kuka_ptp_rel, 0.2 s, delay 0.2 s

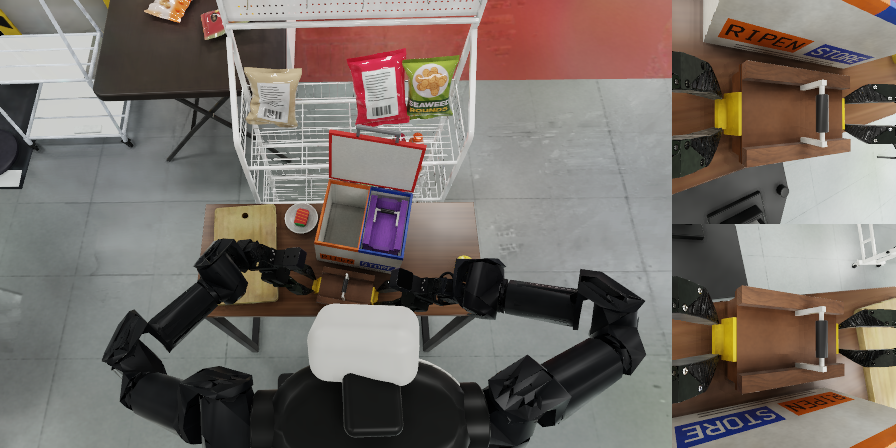R joints -69 -64 105 -126 -50 30 7, 310 -73 55, 14 60 -79, 98 -22 1, 32. L joints -32 54 -53 -107 6 21 -64, 353 116 60, -13 -58 -80, -97 23 -1, 32. Camera 9 43 1347, 38 0 -93, -3 -100 -1

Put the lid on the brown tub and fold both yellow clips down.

R: PTP_REL {A1 5.49, A2 0.60, A3 0.57, A4 8.52, A5 2.51, A6 -16.21, A7 1.71}
R: GRIP(0.0)
L: PTP_REL {A1 1.78, A2 -2.94, A3 1.30, A4 9.98, A5 4.27, A6 -11.49, A7 -2.15}
L: GRIP(0.5)
